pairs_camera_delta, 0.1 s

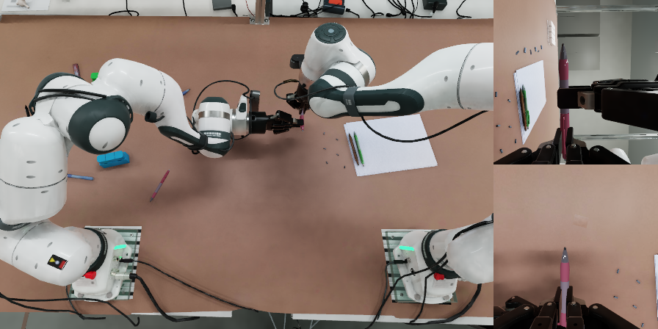R 189 -184 1000, 0 32 95, 100 1 0, 9. L 178 -139 990, 100 1 0, 0 -32 -95, 9. Camera 1038, 0 -32 -95

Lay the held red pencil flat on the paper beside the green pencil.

R: position x=+0 y=+0 z=+0 rotation rx=-0.1 ry=-0.1 rz=+0.0 grip=-9 | L: position x=+0 y=+0 z=+0 grip=-5
